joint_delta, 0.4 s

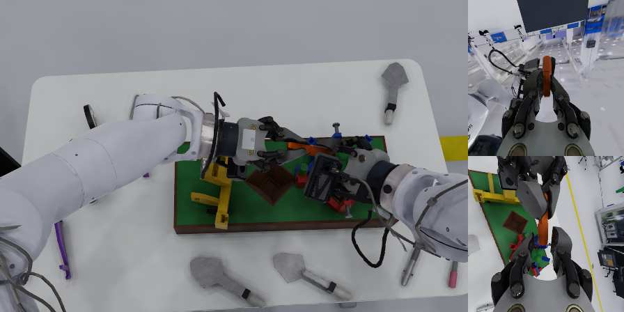R joints 56 -85 -85 -128 17 21 -35, 446 -101 291, 65 56 -52, 74 -32 59, 29. L joints -10 -68 43 -73 -153 36 -47, 454 -61 303, -11 -98 -18, 97 -14 17, 12. Camera 139 72 1019, 39 -2 -92, -6 -100 0

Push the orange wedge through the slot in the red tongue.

R524507483480489489495509 L500500500500500500500488
